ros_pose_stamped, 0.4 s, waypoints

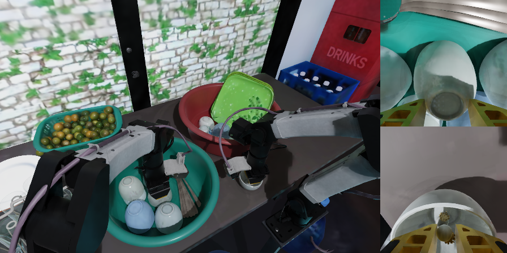R 170 -264 42, -1 0 -100, 95 -30 -1, 15. L 270 40 70, -1 1 -100, -100 9 1, 37. Camera -87 117 651, 65 -36 -67, -48 -88 0
right_pose: {position: {x: 0.1696, y: -0.2637, z: 0.0420}, orientation: {x: -0.806, y: -0.592, z: 0.003, w: 0.004}}
right_gripper: {position: 0.0146}
left_pose: {position: {x: 0.2699, y: 0.0401, z: 0.0700}, orientation: {x: -0.675, y: 0.737, z: 0.007, w: 0.001}}
left_gripper: {position: 0.0373}

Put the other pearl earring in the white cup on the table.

right_pose: {position: {x: 0.1685, y: -0.2629, z: 0.0409}, orientation: {x: -0.805, y: -0.593, z: 0.004, w: 0.004}}
right_gripper: {position: 0.0279}
left_pose: {position: {x: 0.2701, y: 0.0405, z: 0.0706}, orientation: {x: -0.675, y: 0.738, z: 0.007, w: 0.002}}
left_gripper: {position: 0.0596}
